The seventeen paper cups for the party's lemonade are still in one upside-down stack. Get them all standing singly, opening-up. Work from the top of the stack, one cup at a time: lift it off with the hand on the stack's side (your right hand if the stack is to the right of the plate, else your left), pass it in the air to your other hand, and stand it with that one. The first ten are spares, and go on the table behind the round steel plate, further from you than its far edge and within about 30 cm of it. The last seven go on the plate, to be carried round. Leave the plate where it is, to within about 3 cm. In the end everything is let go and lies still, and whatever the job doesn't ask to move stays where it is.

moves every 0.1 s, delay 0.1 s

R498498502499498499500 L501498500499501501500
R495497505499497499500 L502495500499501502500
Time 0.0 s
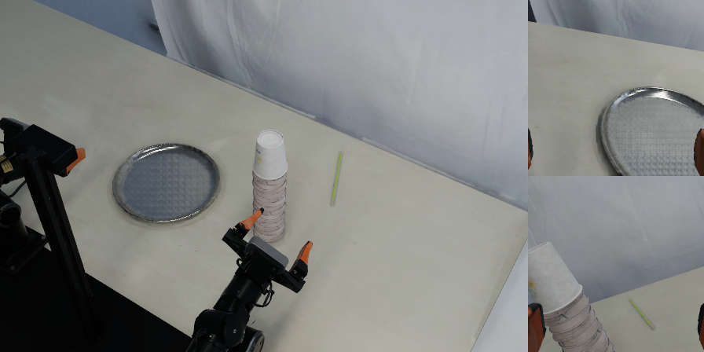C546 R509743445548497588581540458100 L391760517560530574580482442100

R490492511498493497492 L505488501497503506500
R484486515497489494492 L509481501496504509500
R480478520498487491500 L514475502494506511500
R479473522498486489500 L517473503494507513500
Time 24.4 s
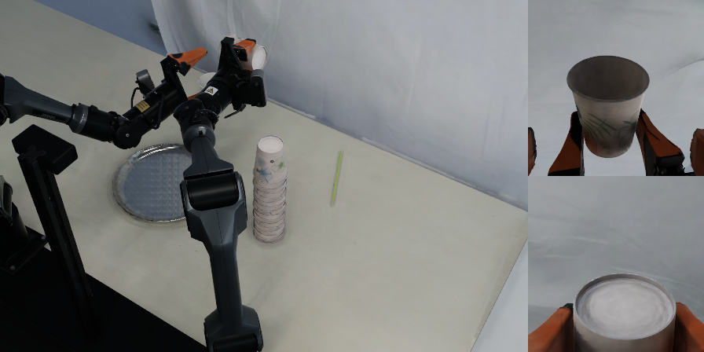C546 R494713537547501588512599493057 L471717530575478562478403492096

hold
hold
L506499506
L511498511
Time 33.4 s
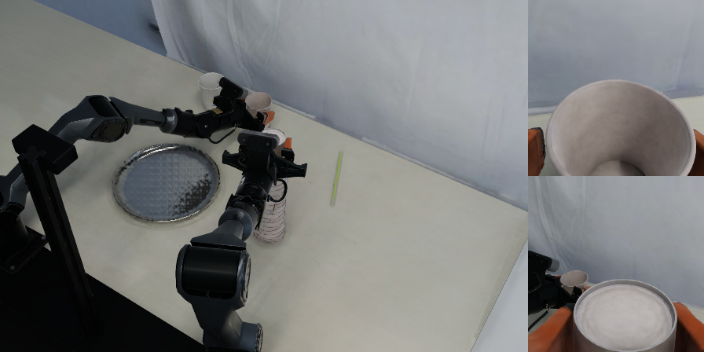C546 R505735497523514596597500477056 L496789585566532568572500430085

R501460497 L483485479
R501460499500502502500 L487476483499500497508
R500460501500502505500 L490469487498500495507
R498473507501502508500 L491460492495500492500
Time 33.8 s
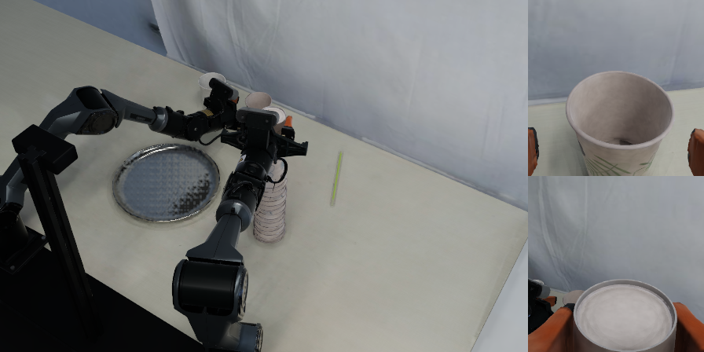C546 R505721498524513596597500476056 L491784579566531568572499431094

R494485513502501511500 L489456494493501490500
R492495516503501512500 L488458494492501489500
R493502519503502513500 L484461494491501489500
R495502520504503512500 L480463494490500489500
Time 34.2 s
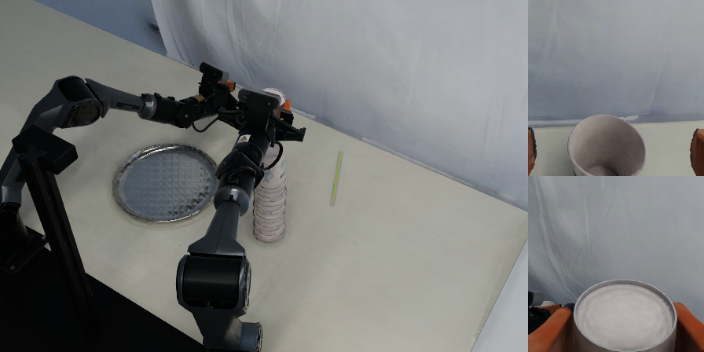C546 R503715503525512596596513474056 L489769577571526566570486430096

R496502521504503512500 L479464492490500489500
R497501514503502509500 L484476494493500493500
R497501514504502510500 L486476491493500493500
R496501516504502511500 L485474486492500493500
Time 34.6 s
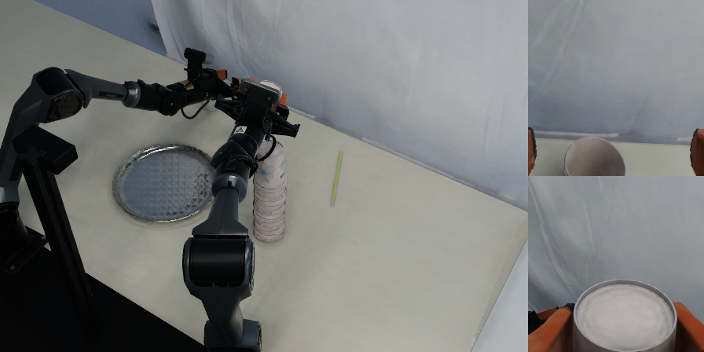C546 R502716509526512596593523472056 L484757575574522564568471432096

R495501519505503513500 L483469482490500491500
R496501513503502510500 L487476487493500493500
R497501514504502511500 L488477485493500492500
R496501517504502512500 L488476481492501492500
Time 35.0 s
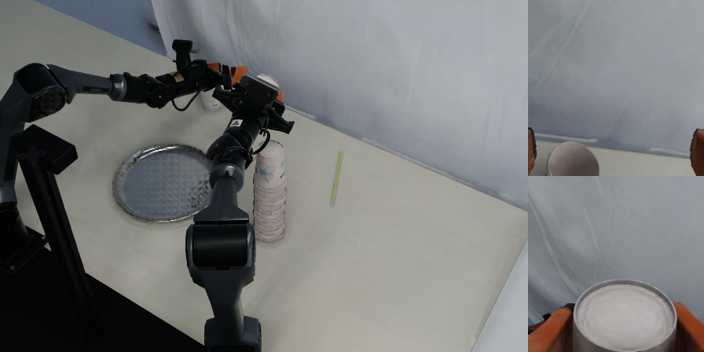C546 R500716515527511596589534471056 L480746570576519562564459435096

R495501520505503513500 L486472477491501490500
R494502523505503515500 L487467475490501488500
R494502525506503516500 L488467473489501486500
R495502520505503514500 L492477478491501489500
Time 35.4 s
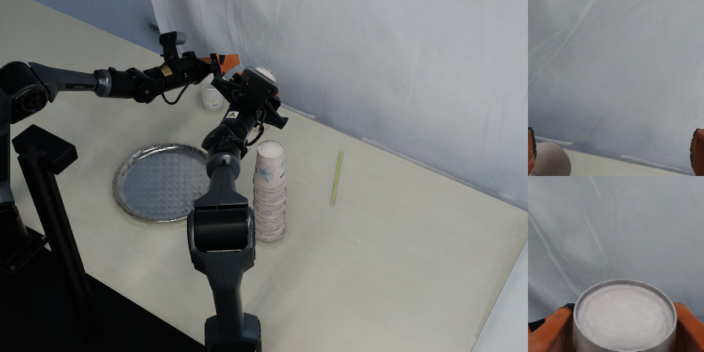C546 R499717522529509595583548470056 L476735565578514561558445440096

R494502521505503515500 L492481478490501489500
R494501525506503516500 L491482476489501487500
R493501528507504519500 L490482474487500483500
R493502527507504520500 L491482474486500481500
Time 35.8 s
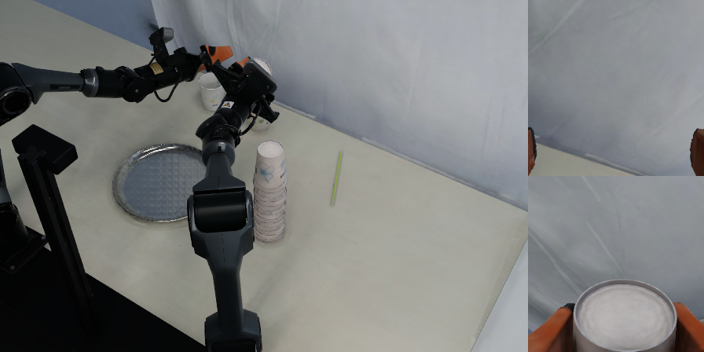C546 R497718530532508594572563470056 L474728557580509559548431446096

R494502523507504520500 L492487476486500481500
R495502521508504520500 L493491478486500481500
R496501517508504520500 L494496480486500481500
R496501515507504520500 L494498483487500481500
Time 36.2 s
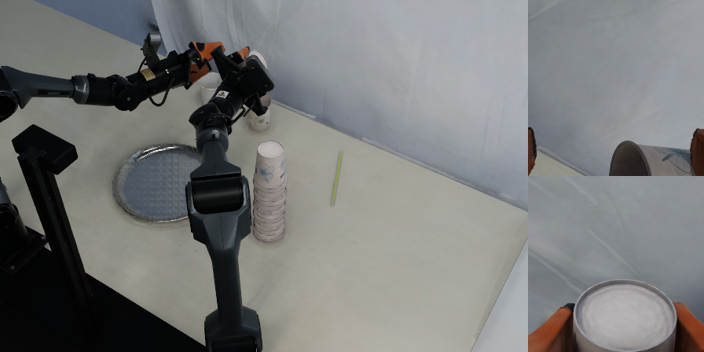C546 R495719539535508593555579473056 L472723549581500558531415457096

R497501513507504519500 L494500485487500481500
R497500511507504519500 L494500487487500481500
R498500507505502514500 L495499491491499487500
R498500506505502514500 L495500493490499487500
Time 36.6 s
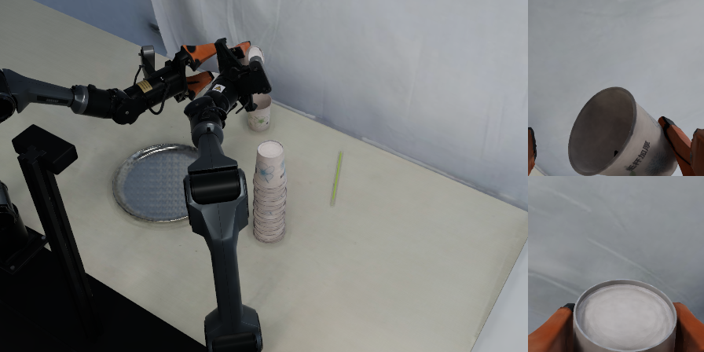C546 R494719543538508592537590477056 L471723545581491558512406469096

R498500506506503515500 L495501493489499485500
R498500504504502512500 L496502494491500489500
R499501504505502513500 L497504495491500488500
R498500504506502515500 L497506496490500487500
